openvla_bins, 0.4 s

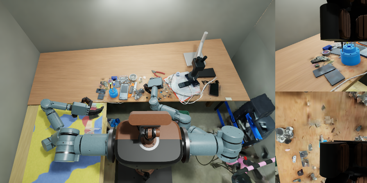R 136 -19 1420, 19 71 68, -50 67 -55, 99, tips -76 -59 118, -108 -177 112, -78 -178 112, -14 -82 62, 5 -92 53. L -370 87 1256, -3 -64 77, 100 -3 1, 147, tips -81 47 121, -118 210 87, -92 222 82, -12 82 61, 8 92 53. Camera 1255, -2 -50 -87

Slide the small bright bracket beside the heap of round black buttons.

129 143 120 128 129 131 170 128 128 128 129 130 129 128 128 128 128 128 128 128 128 128 128 128 128 128 128 128 254 128 128 128 128 128 128 128 128 128 128 128 128 128 128 128
